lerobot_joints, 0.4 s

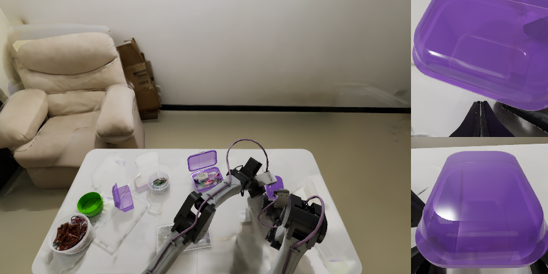R joints -27 126 29 76 -20 -8, 401 -338 21, 94 -9 -33, -9 -100 0, 77. L joints -43 154 131 -30 20 27, 434 -283 35, 19 -64 -75, -97 -24 -4, 0. Camera -55 -18 911, 68 0 -73, 0 -100 0
{"right_j1.pos": -27.1, "right_j2.pos": 125.9, "right_j3.pos": 28.6, "right_j4.pos": 76.4, "right_j5.pos": -20.5, "right_j6.pos": -7.6, "right_grip.pos": 86, "left_j1.pos": -43.1, "left_j2.pos": 153.6, "left_j3.pos": 131.1, "left_j4.pos": -30.0, "left_j5.pos": 19.7, "left_j6.pos": 27.1, "left_grip.pos": 0}

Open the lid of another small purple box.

{"right_j1.pos": -27.2, "right_j2.pos": 125.7, "right_j3.pos": 28.3, "right_j4.pos": 75.9, "right_j5.pos": -21.0, "right_j6.pos": -7.5, "right_grip.pos": 57, "left_j1.pos": -43.1, "left_j2.pos": 153.6, "left_j3.pos": 131.0, "left_j4.pos": -30.0, "left_j5.pos": 19.7, "left_j6.pos": 27.1, "left_grip.pos": 0}
